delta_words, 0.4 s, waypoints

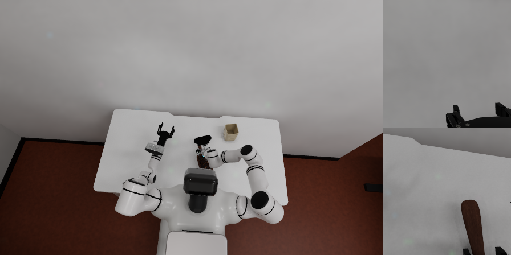R 82 1376 557, -12 87 47, 97 1 23, 40. L -133 1241 653, 26 0 96, 96 8 -26, 62. Camera 1437, 1 89 46, 100 -1 0

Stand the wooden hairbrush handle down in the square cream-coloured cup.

R right 3 up 11 away 7 tipaway 1 close 40
